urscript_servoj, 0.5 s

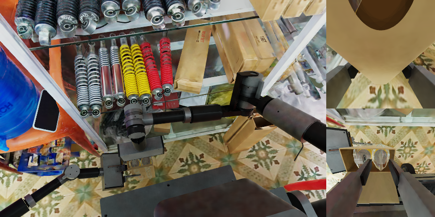R joints -28 104 10 -78 59 100 90, 317 64 359, 1 0 -100, -5 -100 0, 30. L joints -99 -54 155 -96 -95 32 85, 318 115 183, -4 -88 -48, -100 5 0, 52. Camera 93 44 1210, 44 -11 -89, -24 -97 0
servoj([-0.4895, 1.8204, 0.1799, -1.3593, 1.0223, 1.7438, 1.5645]) # right
rq_move(162) # right
servoj([-1.7334, -0.9491, 2.6989, -1.6748, -1.6657, 0.5619, 1.4909]) # left
rq_move(94) # left

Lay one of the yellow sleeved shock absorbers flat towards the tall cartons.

servoj([-0.4964, 1.8185, 0.1777, -1.3529, 1.0203, 1.7382, 1.5591]) # right
rq_move(164) # right
rq_move(126) # left
